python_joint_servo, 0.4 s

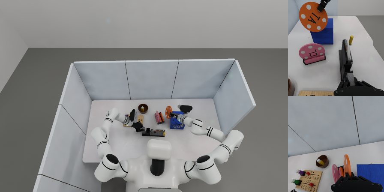R joints 39 70 -134 -106 -143 -41 254, 469 -137 198, 64 36 -68, 13 -92 -36, 6. L joints -48 -97 111 36 81 74 -83, 384 86 88, -2 -66 -75, -100 3 0, 16. Camera -181 45 1381, 57 3 -82, 2 -100 -2
right.servo_j([0.672, 1.226, -2.341, -1.843, -2.490, -0.708, 4.437])
right.gripper.move(0.006)
left.servo_j([-0.840, -1.687, 1.937, 0.622, 1.412, 1.289, -1.446])
left.gripper.move(0.016)

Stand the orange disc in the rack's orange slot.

right.servo_j([0.974, 1.444, -2.409, -1.694, -2.542, -1.032, 4.356])
right.gripper.move(0.000)
left.gripper.move(0.000)
